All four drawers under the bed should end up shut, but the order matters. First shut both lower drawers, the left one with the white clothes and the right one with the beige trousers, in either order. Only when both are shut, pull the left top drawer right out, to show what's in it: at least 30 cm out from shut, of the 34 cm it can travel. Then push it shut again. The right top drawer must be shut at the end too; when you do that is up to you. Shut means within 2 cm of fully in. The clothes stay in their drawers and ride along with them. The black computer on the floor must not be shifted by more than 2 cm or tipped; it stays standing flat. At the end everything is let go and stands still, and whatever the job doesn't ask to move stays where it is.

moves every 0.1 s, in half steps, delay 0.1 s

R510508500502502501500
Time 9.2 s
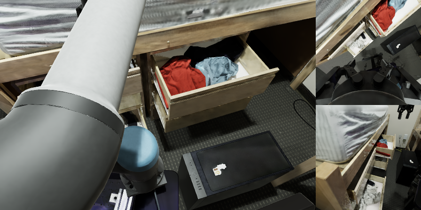C555 R458604382499600499592501461085

R519516501502506501500
R545538502505514503500
R564554503505520506500
R593578504509528509494
R604588505510532510494
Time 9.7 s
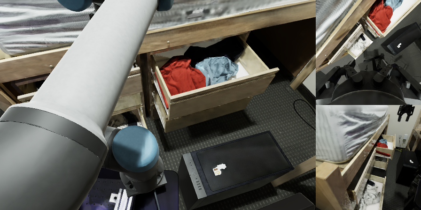C555 R467611383496600503588505452085

R614598504512534511485
R614598504512534511491
R615598503512534511480
R615598503510536510489
R614598504511534512478
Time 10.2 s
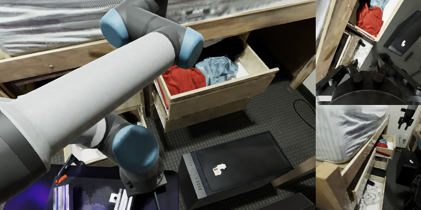C555 R493632384491599515571517432064

R613600506511534512489
R611600505511534512479
R613600503510536510489
R610600504511534512478
R609602505512534511488
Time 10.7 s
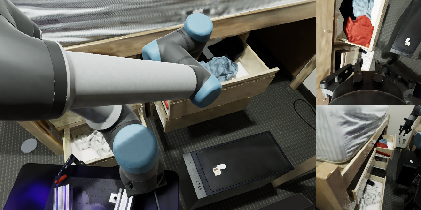C555 R519653386489596526549528417038

R596612506514528512478
R586622507514526512488
R563634508516516511481
R548642512518512510491
R528648512519506508487
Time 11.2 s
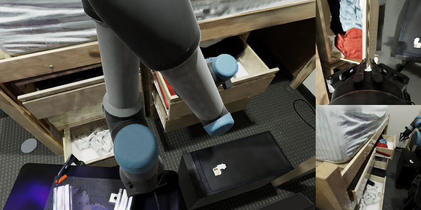C555 R540679388488591540530541414010

R520648514518504510495
R510630514516500509494
R508612516515500506500
R499570519509500504500
R493542524
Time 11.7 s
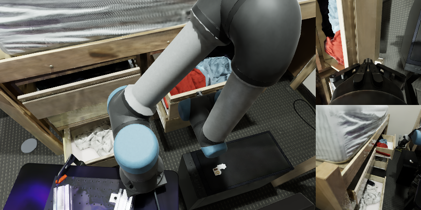C555 R545708392484584552526554420002

R490512518
R493506507
R496500499
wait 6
R498500506
R498502513
R497502522
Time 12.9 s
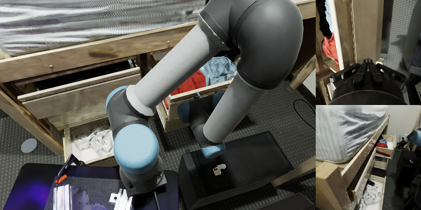C555 R544712395483584552525555420002

R497502525
R495502531
R494504533500498500499
R487504550504498501499
R481502565506498502499
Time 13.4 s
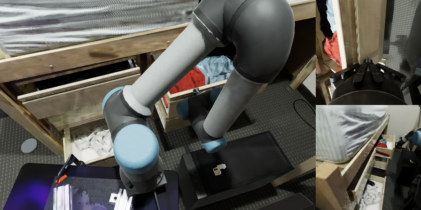C555 R543712402483584552525555420002

R472502588510500502499
R469502600512500504499
R465502610514500505499
R465502610512500504499
R465502610512500504499
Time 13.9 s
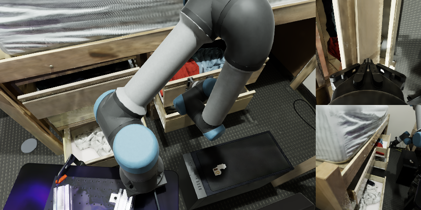C555 R536712422481578559524562425002

R466502608512500504499
R465502610511500505499
R463502608509500504499
R466502603508500503499
R468502597506500502499
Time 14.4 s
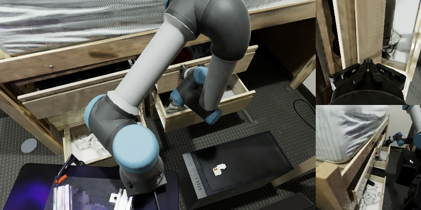C555 R528712447479573566522569431002

R472504588
R473504581
R478504566
R481504558
R486504544
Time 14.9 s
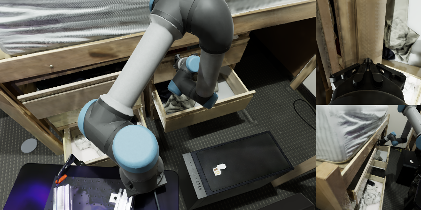C555 R522711465478571567521570432002

R486506537
R491506523
R494506515
R498504506
R499504502
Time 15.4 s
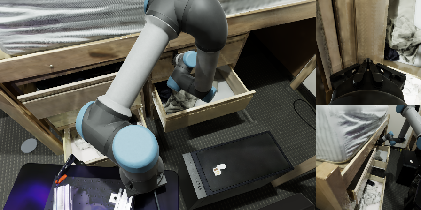C555 R520711472478571567521571432002

R500506500
R500506500
hold
hold
hold
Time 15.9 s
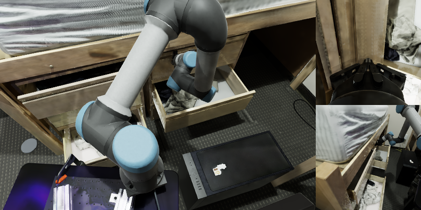C555 R520712472478571567521570432002

R504506488
R507510476
R517524444496500499499
R526532421492500497499
R538546387488500496499
R544552375486500495499
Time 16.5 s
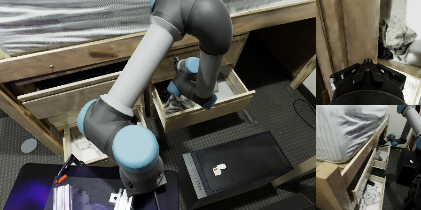C555 R523717461479573565522568430002

R548558362486500495499
R546558361486500495499
R547556360488500496499
R546556361486500495499
R546558361486500495499
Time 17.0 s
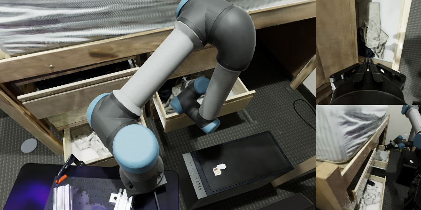C555 R533729431481581556525559423002

R544560360486500495499
R539582378491500496499
R534602397492500497499
R519630442498500499499
R508642474502500501499
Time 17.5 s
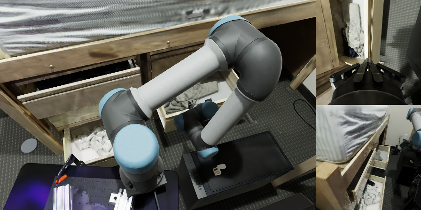C555 R542748404484586549526552419002

R499634504506500502499
R498616510506500502499
R496572519
R493542524
R495512518
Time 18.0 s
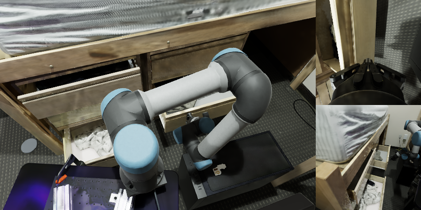C555 R542773404483584552526554420002

R499504509
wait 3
R500498507
R498498513
R495498521
R496498524
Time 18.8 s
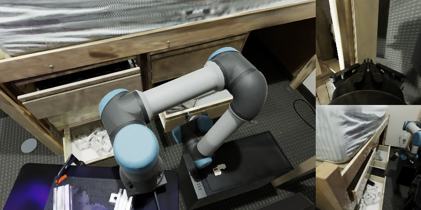C555 R541774407483584552526555420002

R495498531
R495496535503500500499
R488496555507500500499
R482496571510500502499
R474496592515500503499
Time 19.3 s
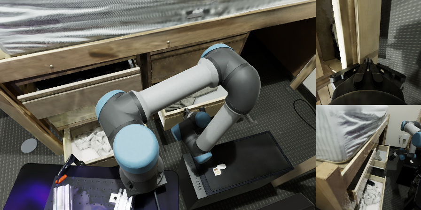C555 R538774416482583554525556421002

R470496601517500504499
R466496608517500504499
R465496610515500506499
R465496610514500505499
R465498610514500505499
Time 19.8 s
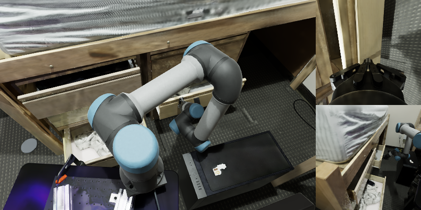C555 R531774438480575562523566428002

R466498603510500502499
R468498597509500501499
R472498585
R473500576
R478500563
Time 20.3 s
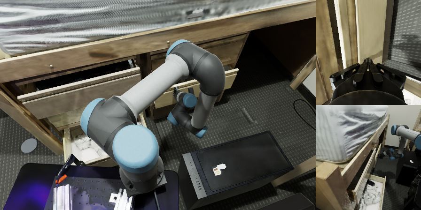C555 R524774460479571567522571433002

R480500557
R485500543
R486500537
R491500523
R493500517
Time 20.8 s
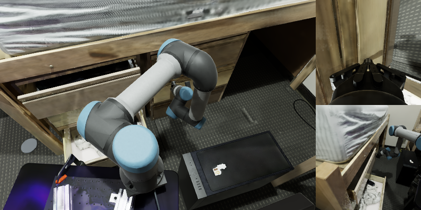C555 R521774471479571567522571433002

R495502507
R498502503
hold
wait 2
R492500487496498499499
R487502474491498499499
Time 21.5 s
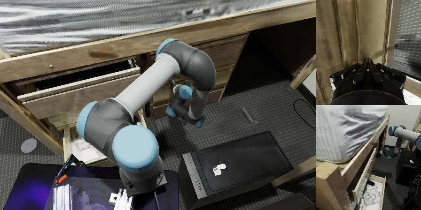C555 R520774472479571567522571433002

R469500439482500495499
R458500414474500492499
R439498381465500487499
R436498369460500487499
R430498360459500486499
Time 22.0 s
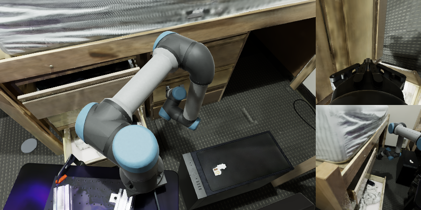C555 R511775454482583552525555421002

R430498360462500485499
R423506363465500487499
R419510365466500489499
R416520370472500490499
R412526372477500491499
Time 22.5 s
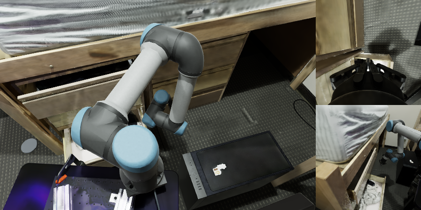C555 R493777422491596526529527408002

R406538376483500493499
R404542379485500494499
R400548381488500496499
R399550383490500498499
R398552384491500499499
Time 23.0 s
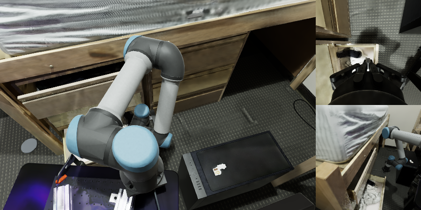C555 R472786395496599513531514406002

R401550384490500498499
R400550385491500496499
R400552385491500496499
R407570396494500498499
R415588406494500498499
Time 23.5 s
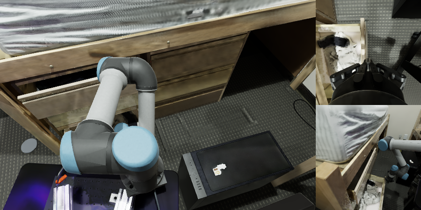C555 R449798369498600506531506405002

R440620436498500499499
R458640458503500500499
R480640483506500502499
R485624490506500502499
R493586500506500502499
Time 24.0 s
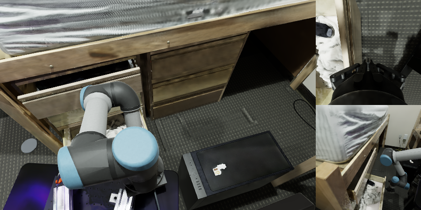C555 R437826358498600507531507405002

R496558502506500502499
R499524502
R500508500
hold
hold
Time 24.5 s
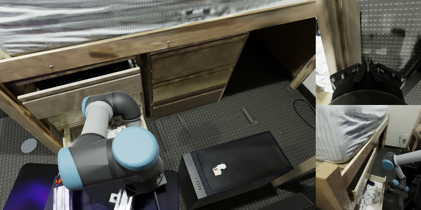C555 R436836358497599510531510406002

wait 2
R499500509
R496500517
R493500524
R492498529502502501499
R490498532504502501499
R489498536
R483500552510500502499
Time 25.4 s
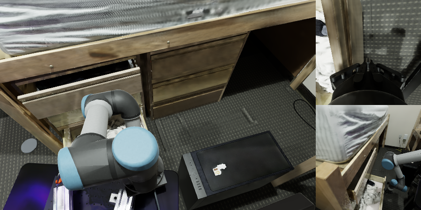C555 R435836362497599511530511405002

R479498568514500505499
R471498594520500507499
R467498606521500508499
R461498622526500508499
R461496622528500510499
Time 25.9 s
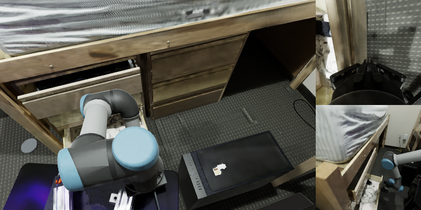C555 R430836379493597522530524407002

R459496621530500509499
R462496617532500510499
R462496617536500511499
R463496616538500512499
R463496611536500511499
